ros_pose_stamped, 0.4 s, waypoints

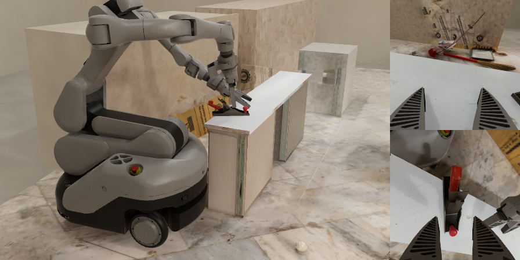R 384 326 513, 7 29 -95, -36 90 24, 79. L 424 510 453, 84 14 -52, 16 -99 0, 119. Camera 872 -1616 1090, -31 89 -34, 94 33 0
right_pose: {position: {x: 0.3842, y: 0.3263, z: 0.5129}, orientation: {x: -0.177, y: 0.973, z: 0.137, w: 0.063}}
right_gripper: {position: 0.0788}
left_pose: {position: {x: 0.4242, y: 0.5096, z: 0.4529}, orientation: {x: -0.868, y: -0.070, z: -0.490, w: 0.039}}
left_gripper: {position: 0.1187}

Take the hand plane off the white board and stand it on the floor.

right_pose: {position: {x: 0.3825, y: 0.3314, z: 0.4659}, orientation: {x: -0.176, y: 0.973, z: 0.136, w: 0.060}}
right_gripper: {position: 0.0798}
left_pose: {position: {x: 0.4204, y: 0.5087, z: 0.4471}, orientation: {x: -0.872, y: -0.068, z: -0.483, w: 0.039}}
